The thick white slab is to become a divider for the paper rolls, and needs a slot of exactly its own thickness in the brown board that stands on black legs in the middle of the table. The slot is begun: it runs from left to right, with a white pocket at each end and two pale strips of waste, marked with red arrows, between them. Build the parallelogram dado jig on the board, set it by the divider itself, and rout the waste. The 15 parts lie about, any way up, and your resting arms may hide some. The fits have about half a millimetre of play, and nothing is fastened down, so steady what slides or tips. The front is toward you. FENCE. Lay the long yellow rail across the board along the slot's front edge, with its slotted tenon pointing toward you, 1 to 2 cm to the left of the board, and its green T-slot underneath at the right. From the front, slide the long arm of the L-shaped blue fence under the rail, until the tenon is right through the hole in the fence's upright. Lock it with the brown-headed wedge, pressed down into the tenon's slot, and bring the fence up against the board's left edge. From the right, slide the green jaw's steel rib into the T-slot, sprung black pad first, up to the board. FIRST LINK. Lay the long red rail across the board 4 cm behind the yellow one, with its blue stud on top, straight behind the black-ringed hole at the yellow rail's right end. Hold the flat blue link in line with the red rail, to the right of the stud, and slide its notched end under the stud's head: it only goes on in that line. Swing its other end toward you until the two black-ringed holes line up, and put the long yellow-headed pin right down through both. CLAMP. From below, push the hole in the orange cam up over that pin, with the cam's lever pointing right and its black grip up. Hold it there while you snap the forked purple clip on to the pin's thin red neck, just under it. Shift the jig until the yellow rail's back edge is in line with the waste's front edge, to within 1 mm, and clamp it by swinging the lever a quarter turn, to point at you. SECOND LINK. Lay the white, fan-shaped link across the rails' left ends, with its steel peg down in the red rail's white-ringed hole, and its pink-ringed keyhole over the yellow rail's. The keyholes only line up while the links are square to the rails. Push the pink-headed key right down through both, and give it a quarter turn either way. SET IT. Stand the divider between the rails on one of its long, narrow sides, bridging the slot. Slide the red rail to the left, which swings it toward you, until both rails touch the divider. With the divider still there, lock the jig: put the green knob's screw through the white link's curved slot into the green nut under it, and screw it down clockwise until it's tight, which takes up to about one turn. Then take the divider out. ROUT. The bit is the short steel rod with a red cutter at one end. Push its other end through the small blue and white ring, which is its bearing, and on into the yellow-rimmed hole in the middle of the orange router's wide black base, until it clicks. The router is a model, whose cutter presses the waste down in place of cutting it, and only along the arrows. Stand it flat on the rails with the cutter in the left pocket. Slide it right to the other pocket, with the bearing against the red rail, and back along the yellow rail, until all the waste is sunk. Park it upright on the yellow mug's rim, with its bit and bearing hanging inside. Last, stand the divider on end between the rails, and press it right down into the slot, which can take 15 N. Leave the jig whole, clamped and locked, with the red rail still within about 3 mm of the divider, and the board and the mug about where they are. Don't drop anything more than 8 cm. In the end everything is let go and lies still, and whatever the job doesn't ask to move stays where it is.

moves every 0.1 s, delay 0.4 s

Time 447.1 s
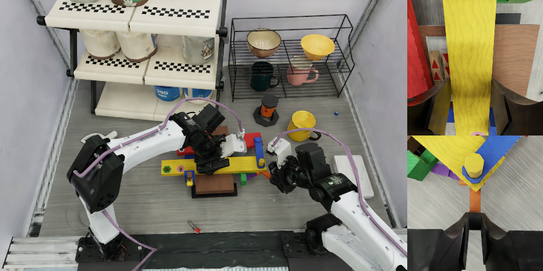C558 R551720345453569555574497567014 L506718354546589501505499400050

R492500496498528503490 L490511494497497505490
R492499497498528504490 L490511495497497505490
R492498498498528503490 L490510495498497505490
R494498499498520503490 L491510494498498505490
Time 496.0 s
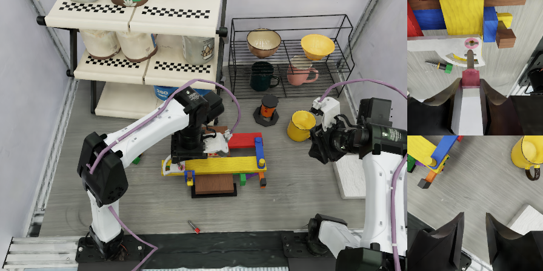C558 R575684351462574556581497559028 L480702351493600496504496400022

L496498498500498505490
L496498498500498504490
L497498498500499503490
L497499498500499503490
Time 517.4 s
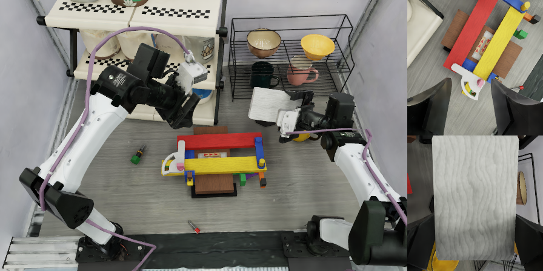C558 R554686387426527561513416553095 L490664365560572533554494416052

R456468471535480503490 L534490506506502494500
R474471481527488504490 L526498507506501494500
R487475489519494504490 L518504509506500495500
R496480496513498504490 L514509512505499496500
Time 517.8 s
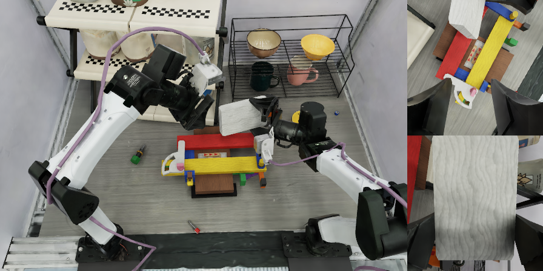C558 R530686379409514538495403526095 L498664364563572530550493414052

R498484498509499503490 L513507512505499496500
R499487497507499503490 L517498513507499495500
R499488497506499503490 L519497513507500494500
R499489498505500503490 L520499513506500495500
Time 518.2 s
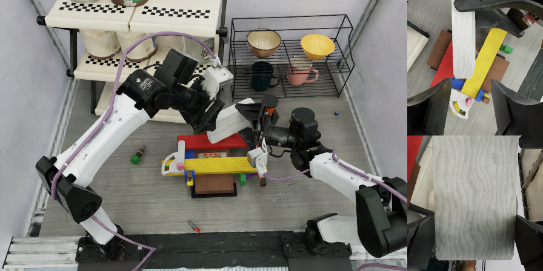C558 R522683374404507527494400505095 L504667363564571529548492413052

R499490498504500502490 L519502514505500496500
R499492499 L516501512504500497500
R500495499 L513500511504500497500
R501497500 L510498509504499497500
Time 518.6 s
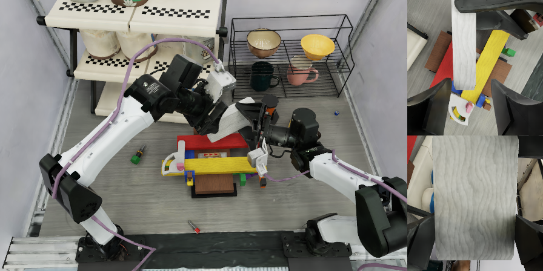C558 R522681373404505527496400501095 L506671365565570530548493413052

R501498500 L508497508504499497500
L508496507504500498500
L508495507504500498500
L507495506503500498500
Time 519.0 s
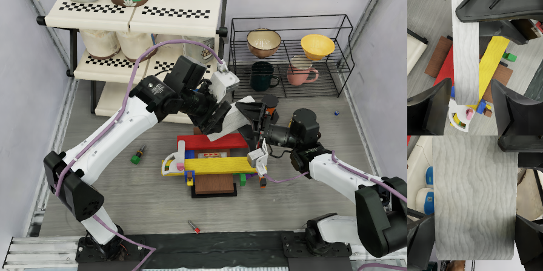C558 R521680373404502527497400498095 L509672366565569530548493413052

L505496505503500498500
L503496504
L502496502
L500498501
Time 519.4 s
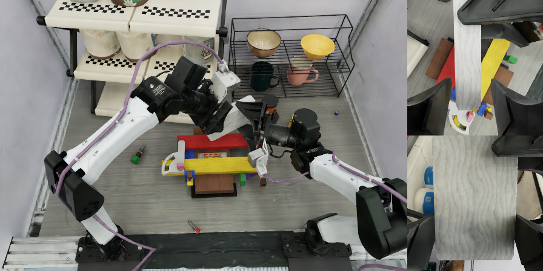C558 R521679373404502527497400498095 L510672367566568532549494413052

hold
hold
L505502503500500500492
L510505505501499500492
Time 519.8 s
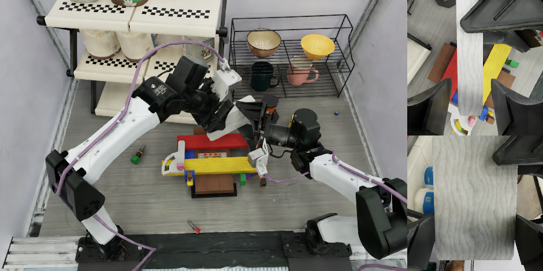C558 R521679373404502527497400498095 L511672368567567533549495413052

L511506506501499500494
L512505506
L510504506
L509503506
L507502505
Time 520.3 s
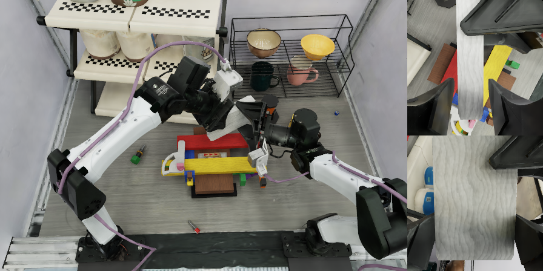C558 R521679373404502527497400498095 L512673369566567533549495413045

L507503504
L507503504
L508504504
L506504503
